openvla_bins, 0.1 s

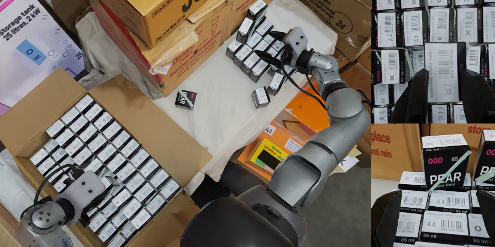R 219 -223 802, -76 -49 42, 60 -78 17, 61. L -194 150 655, 37 -15 92, 66 74 -14, 24. Camera 854, 0 -19 -98

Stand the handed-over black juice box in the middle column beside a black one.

128 128 128 128 128 128 193 128 128 128 128 128 128 57
